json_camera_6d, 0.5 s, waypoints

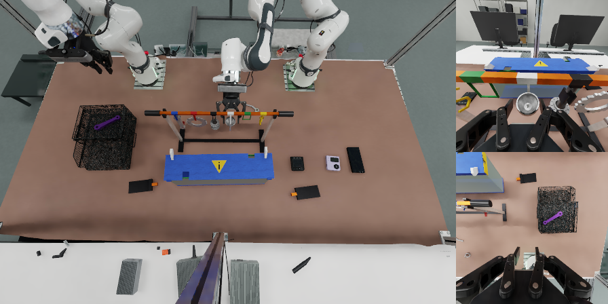R -504 -333 751, 0 31 95, -100 -2 0, 40. L 15 -144 890, 0 96 29, -100 0 -1, 66. Camera 1050, 0 -31 -95
{"right": {"position": [-0.504, -0.333, 0.751], "rotation": [-0.017, 0.951, -0.308, -1.000, -0.017, 0.000], "gripper": 0.040}, "left": {"position": [0.015, -0.144, 0.890], "rotation": [0.013, 0.292, -0.956, -1.000, 0.002, -0.013], "gripper": 0.066}}

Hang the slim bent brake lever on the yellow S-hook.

{"right": {"position": [-0.503, -0.333, 0.751], "rotation": [-0.016, 0.951, -0.308, -1.000, -0.017, 0.001], "gripper": 0.040}, "left": {"position": [0.013, -0.167, 0.880], "rotation": [0.005, 0.294, -0.956, -1.000, -0.004, -0.007], "gripper": 0.066}}
